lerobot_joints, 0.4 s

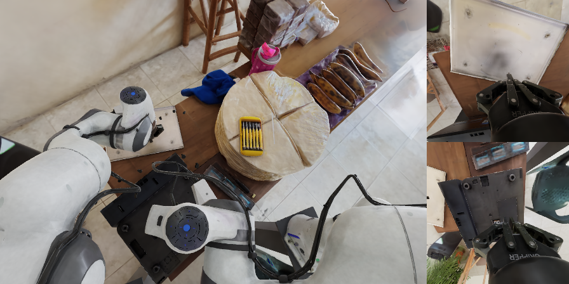R joints 34 0 32 -129 1 129 -39, 204 92 209, 0 0 -100, -97 -24 0, 12. L joints -12 30 -13 -111 9 140 140, 568 130 66, 0 1 -100, 15 -99 -1, 1. Camera 224 100 914, 28 -25 -93, -32 -93 15
{"right_j1.pos": 34.0, "right_j2.pos": -0.3, "right_j3.pos": 32.4, "right_j4.pos": -129.4, "right_j5.pos": 0.8, "right_j6.pos": 129.1, "right_j7.pos": -39.0, "right_grip.pos": 14, "left_j1.pos": -11.5, "left_j2.pos": 29.7, "left_j3.pos": -13.4, "left_j4.pos": -111.0, "left_j5.pos": 9.5, "left_j6.pos": 139.6, "left_j7.pos": 139.9, "left_grip.pos": 1}

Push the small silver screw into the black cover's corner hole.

{"right_j1.pos": 34.0, "right_j2.pos": -0.3, "right_j3.pos": 32.4, "right_j4.pos": -129.4, "right_j5.pos": 0.8, "right_j6.pos": 129.1, "right_j7.pos": -39.0, "right_grip.pos": 13, "left_j1.pos": -19.6, "left_j2.pos": 25.5, "left_j3.pos": -5.3, "left_j4.pos": -113.9, "left_j5.pos": 3.0, "left_j6.pos": 139.6, "left_j7.pos": 88.2, "left_grip.pos": 0}
